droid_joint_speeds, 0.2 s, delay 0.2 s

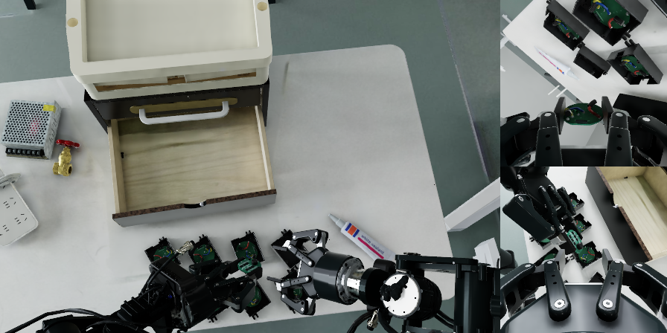R joints 75 -47 -25 113 62 -5 7, 307 -88 157, 32 63 -70, 94 -30 16, 52. L joints -45 19 5 -91 86 10 10, 309 -38 106, 39 -75 -53, 56 65 -51, 43. Camera 193 -29 1048, 32 -3 -95, -10 -100 0

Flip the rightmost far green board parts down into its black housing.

[0.28, 0.18, -0.52, 0.05, -1.91, -0.35, 0.25, 0.40, 0.53, -0.09, -0.68, -0.06, -1.53, -0.05, 0.05, 0.64]
